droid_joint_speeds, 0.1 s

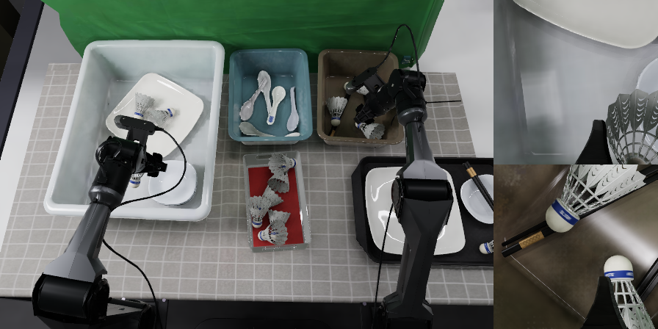R joints -3 133 -124 10 72 -43, 528 -281 83, 23 14 -96, 63 -78 4, 46. L joints -9 85 -71 14 63 -2, 341 299 171, 32 19 -93, -15 -96 -25, 60. Camera -16 -5 1016, 38 5 -92, 2 -100 -4

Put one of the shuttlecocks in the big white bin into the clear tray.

[0.04, 0.27, -0.12, -0.08, 0.01, 0.09, 0.58, -0.39, -0.36, -0.01, -0.30, -0.33, 0.33, 0.42]
